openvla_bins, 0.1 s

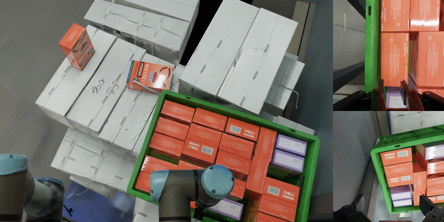R 365 346 768, 23 -7 97, -87 -47 17, 88. L 110 288 978, -3 41 91, 32 -86 39, 31. Camera 1271, 0 -36 -93

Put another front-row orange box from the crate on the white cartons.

128 128 128 128 128 128 255 121 128 134 127 127 128 88
